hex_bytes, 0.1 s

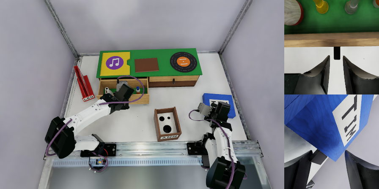R 463 907 376, 34 71 62, 33 -71 63, 61. L -133 851 420, -3 80 60, 100 3 0, 24. Camera 956, -2 87 50, 100 2 0

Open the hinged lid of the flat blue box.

80080080080080080057588C80D7927E682F7FCB82
